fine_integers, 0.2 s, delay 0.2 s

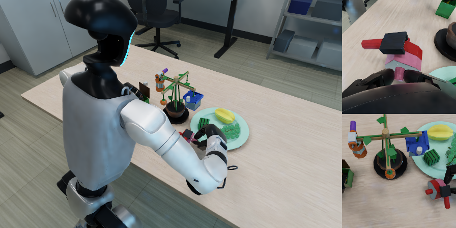R 245 -129 53, -28 74 -61, 90 43 11, 12, tips -32 76 131, -33 95 124, -59 42 53. L 281 214 54, 60 -59 -53, 63 76 -13, 13, tips 24 74 117, 24 95 119, 54 44 49. Camera -220 -413 694, 55 48 -68, 66 -75 0
24464,-12925,5299,-11890,-20089,-7136,1244,-3242,7591,13100,-3280,9456,12402,-5906,4208,5302,28137,21394,5441,6694,20780,-5412,1306,2350,7380,11668,2371,9501,11892,5436,4421,4862

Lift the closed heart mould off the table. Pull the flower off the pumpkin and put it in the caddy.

24552,-13039,5455,-11886,-20088,-7175,0,-3242,7587,13102,-3288,9477,12408,-5905,4209,5298,28092,21565,5461,6664,20803,-5374,3292,2423,7045,11753,2448,9738,11970,5436,4421,4859
